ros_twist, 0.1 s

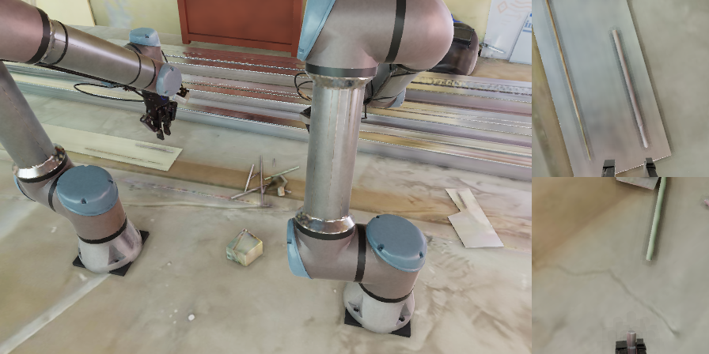R 485 -138 41, 0 0 -100, 60 80 -1, 8. L 392 349 94, 0 0 -100, 94 -34 0, 24. Camera -533 -204 795, 74 18 -65, 23 -97 0

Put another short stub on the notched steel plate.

right_twist: {linear: {x: 0.020, y: -0.254, z: -0.001}, angular: {x: -0.01, y: 0.00, z: -1.03}}
right_gripper: {position: 0.000}
left_twist: {linear: {x: 0.000, y: 0.000, z: 0.000}, angular: {x: 0.00, y: 0.00, z: 0.00}}
left_gripper: {position: 0.024}
